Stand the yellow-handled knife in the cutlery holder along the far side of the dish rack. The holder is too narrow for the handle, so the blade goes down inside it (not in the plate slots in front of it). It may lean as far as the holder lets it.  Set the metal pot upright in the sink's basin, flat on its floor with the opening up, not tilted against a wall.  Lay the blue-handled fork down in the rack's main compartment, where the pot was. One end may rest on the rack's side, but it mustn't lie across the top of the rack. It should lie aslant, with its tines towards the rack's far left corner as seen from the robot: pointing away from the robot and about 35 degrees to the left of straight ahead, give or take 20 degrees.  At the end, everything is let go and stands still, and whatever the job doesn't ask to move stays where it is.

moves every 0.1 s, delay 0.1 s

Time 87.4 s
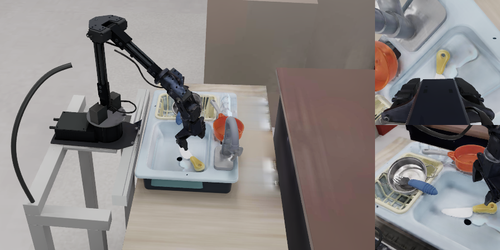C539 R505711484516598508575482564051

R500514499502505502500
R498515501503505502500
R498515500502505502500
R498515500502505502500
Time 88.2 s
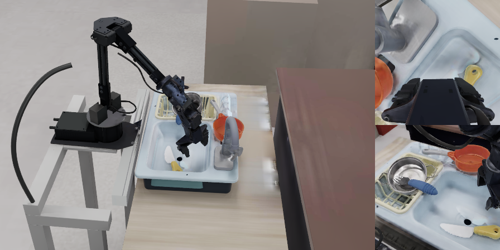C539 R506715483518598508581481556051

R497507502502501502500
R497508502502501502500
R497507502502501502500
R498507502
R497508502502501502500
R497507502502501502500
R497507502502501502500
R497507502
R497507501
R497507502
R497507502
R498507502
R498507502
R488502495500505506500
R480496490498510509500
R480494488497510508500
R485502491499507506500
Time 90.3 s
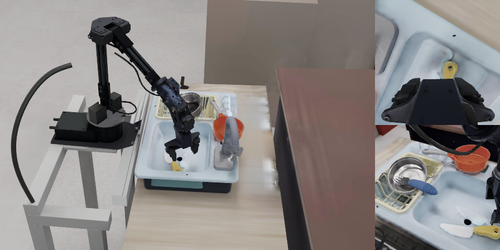C539 R497716476506600501591494541051

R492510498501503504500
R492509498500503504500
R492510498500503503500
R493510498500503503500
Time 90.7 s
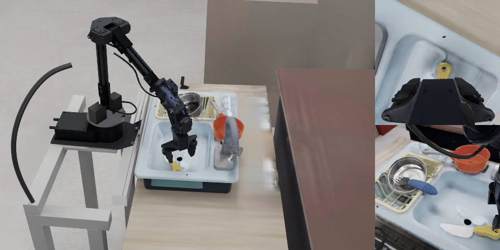C539 R495716475505600499593496537051

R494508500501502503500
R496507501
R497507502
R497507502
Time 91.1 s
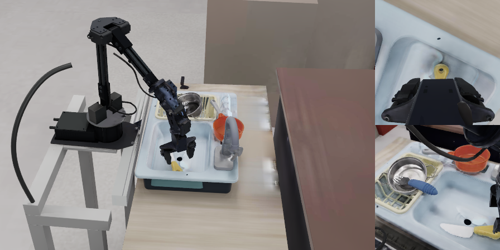C539 R494717474504600499593497536051

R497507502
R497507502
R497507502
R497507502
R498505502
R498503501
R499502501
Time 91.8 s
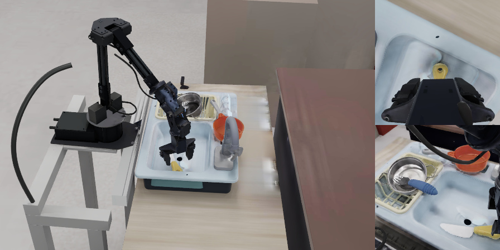C539 R494718475502600500594498535051

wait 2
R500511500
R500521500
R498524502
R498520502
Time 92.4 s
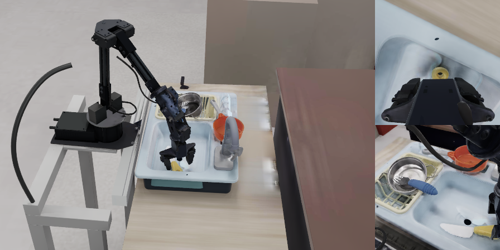C539 R493724474502600499594498535051

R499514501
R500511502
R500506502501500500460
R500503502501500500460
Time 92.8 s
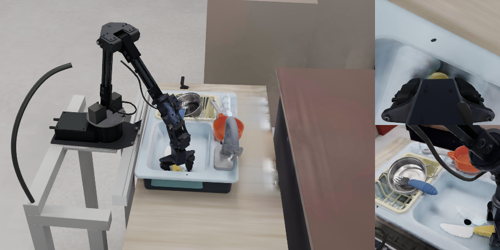C539 R493728474502600499594499534038

R500501501500499500462
R500501502500499500470
R501501501500499500470
R500501501500499500470
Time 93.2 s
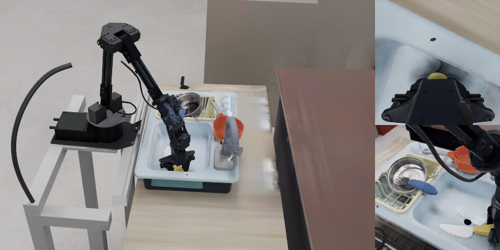C539 R493729474502600499594499534030

R501478500499498498490
R501454499497496496490
R506443502494494492490
R510443504492492488490
R515445509490489486490
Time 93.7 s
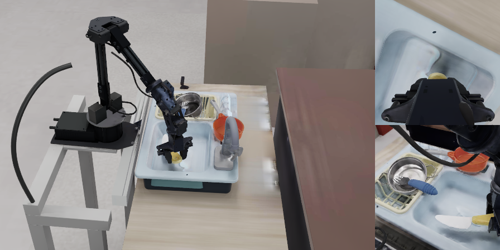C539 R492715475506600497593495538030

R517447514490489485490
R519451521490488484490
R519455523489488484490
R518465527490488485490
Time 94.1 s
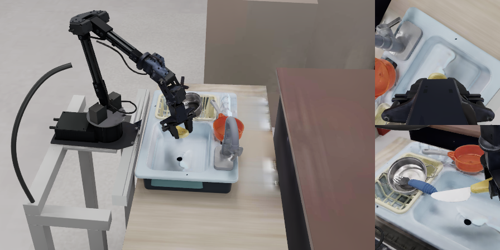C539 R498697481525596486585485551030

R518473530491489486490
R513482524493492490490
R512485526494492490490
R514485530492491489490
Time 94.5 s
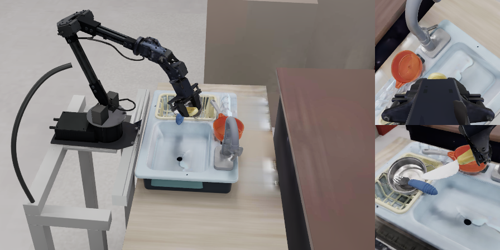C539 R505686491544587478574478563030

R511488527494491491490
R511489528495491491490
R513487531493491489490
R511488529494490491490
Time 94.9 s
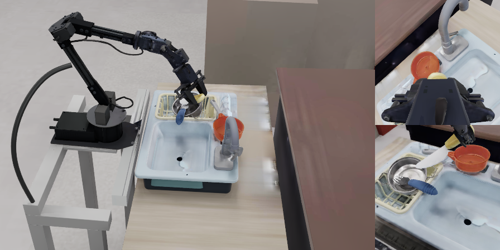C539 R511681501557578475564477573030

R511489529494490490490
R513487532493490488490
R509491527495491492490
R508493525494491491490
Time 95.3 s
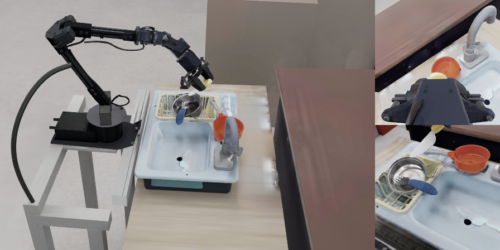C539 R515678510568568474554476581030

R510493528492490488490
R509497531491487487490
R508499528491487487490
R507502525491488488490
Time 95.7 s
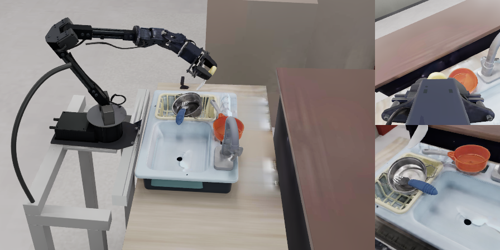C539 R519673520585547477537477590030

R507503525491488488490
R506504525491488489490
R505504523491489490490
R503504515494493494490
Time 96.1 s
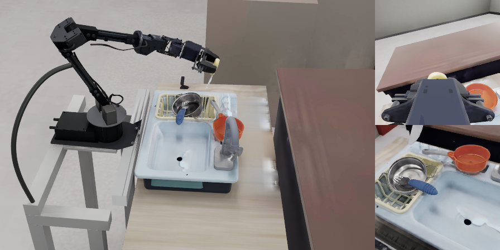C539 R522673529595528487518484597030

R502508510496495496490
R502509507496497496490
R501511506496497497490
R501509506498497497490
